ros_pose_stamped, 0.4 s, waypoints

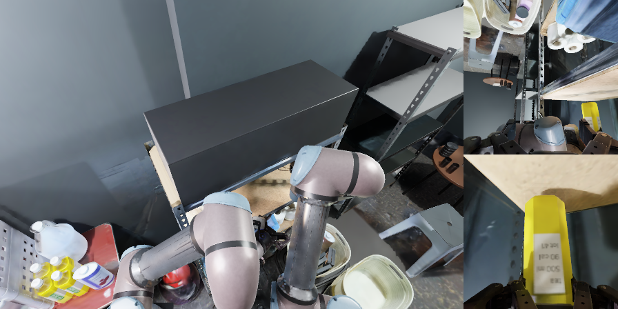R 761 -273 134, 94 8 -34, -9 100 0, 54. L 348 -191 82, 69 -65 -31, 69 73 0, 87. Camera -80 -4 989, 66 1 -75, -1 -100 -2
right_pose: {position: {x: 0.7615, y: -0.2734, z: 0.1340}, orientation: {x: -0.036, y: 0.819, z: 0.026, w: 0.572}}
right_gripper: {position: 0.0538}
left_pose: {position: {x: 0.3483, y: -0.1905, z: 0.0817}, orientation: {x: 0.298, y: 0.752, z: -0.218, w: 0.546}}
left_gripper: {position: 0.0869}

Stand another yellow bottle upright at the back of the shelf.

right_pose: {position: {x: 0.7674, y: -0.2724, z: 0.1297}, orientation: {x: -0.035, y: 0.818, z: 0.026, w: 0.573}}
right_gripper: {position: 0.0144}
left_gripper: {position: 0.0872}
